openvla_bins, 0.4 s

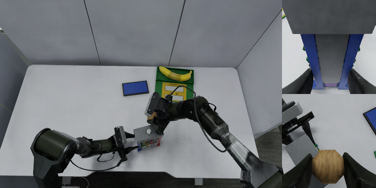R 42 86 764, -53 22 82, 30 -86 42, 38. L -27 213 895, 83 2 56, 27 86 -44, 46. Camera 952, 2 -46 -89

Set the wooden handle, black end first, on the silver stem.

122 144 127 124 129 119 0 128 128 128 128 128 128 0
